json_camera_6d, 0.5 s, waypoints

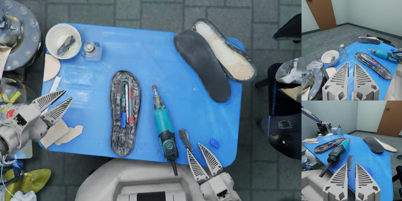R 141 158 1439, -40 -71 58, 88 -48 1, 30. L -248 -8 1324, 56 -49 67, 69 72 -5, 21. Camera 1467, -1 -7 -100
{"right": {"position": [0.141, 0.158, 1.439], "rotation": [-0.271, -0.511, -0.816, 0.876, -0.483, 0.012], "gripper": 0.030}, "left": {"position": [-0.248, -0.008, 1.324], "rotation": [0.457, -0.495, -0.739, 0.695, 0.717, -0.051], "gripper": 0.021}}

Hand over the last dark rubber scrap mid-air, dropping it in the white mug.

{"right": {"position": [0.129, 0.156, 1.432], "rotation": [-0.288, -0.515, -0.807, 0.854, -0.519, 0.027], "gripper": 0.032}, "left": {"position": [-0.248, -0.008, 1.324], "rotation": [0.456, -0.495, -0.739, 0.696, 0.717, -0.051], "gripper": 0.021}}
